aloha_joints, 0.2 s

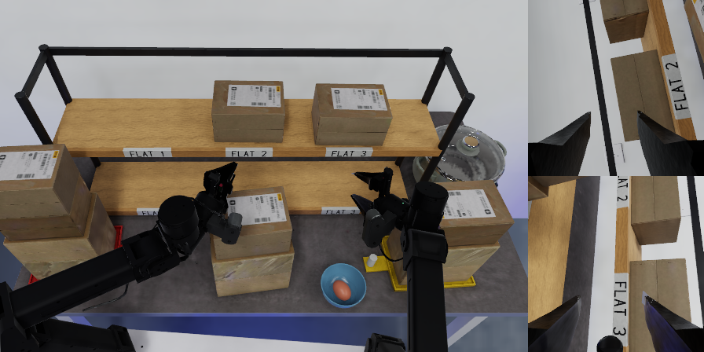R joints -10 56 57 -22 -46 -97, 323 -239 316, 77 58 -28, 32 3 95, 59. L joints -57 64 60 8 -31 105, 294 45 393, 89 -45 1, 9 16 -98, 42. Camera -246 -16 1084, 61 -1 -79, 2 -100 2
[-0.995, 1.109, 1.048, 0.137, -0.543, 1.836, 0.46, -0.181, 0.969, 0.995, -0.377, -0.801, -1.692, 0.65]

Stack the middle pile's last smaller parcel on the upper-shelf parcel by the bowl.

[-1.024, 0.954, 0.898, 0.176, -0.544, 1.883, 0.52, -0.116, 0.872, 0.893, -0.325, -0.770, -1.659, 0.65]
